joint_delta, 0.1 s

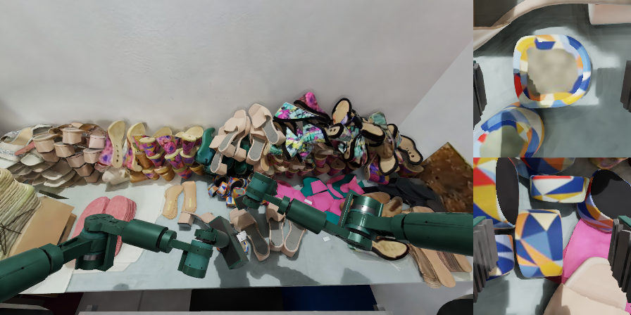R joints -62 100 44 -67 -22 86 42, 482 -97 92, 57 -18 -80, 23 -90 37, 57. L joints 47 94 -1 -84 -28 74 -44, 270 -11 74, 18 -30 -94, -88 -47 -2, 70. Torso joints 19. Base. Camera 60 -1 836, 64 0 -77, 0 -100 0

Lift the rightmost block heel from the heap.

R510495487499527504506498 L500500500500500500500499 B500500500
